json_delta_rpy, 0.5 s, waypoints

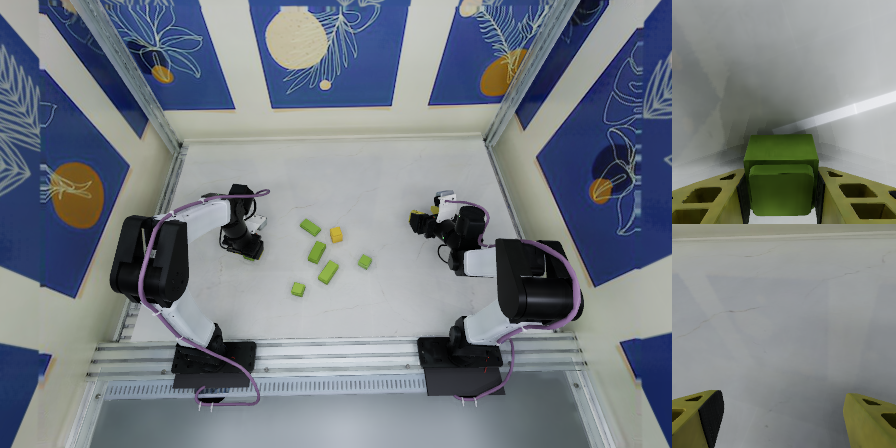R 380 -262 82, 85 34 -39, 30 -94 -17, 62. L 284 255 18, -2 0 -100, -33 -94 0, 31. Camera -113 -5 851, 51 0 -86, -2 -100 -1

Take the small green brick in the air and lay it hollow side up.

{"right": {"position": {"x": -24.8, "y": 65.6, "z": 31.0}, "rotation": {"roll": 3.3, "pitch": -9.4, "yaw": 25.1}}, "left": {"position": {"x": 9.2, "y": -22.4, "z": 62.2}, "rotation": {"roll": -19.4, "pitch": 1.7, "yaw": 2.1}, "grip": 0.22}}
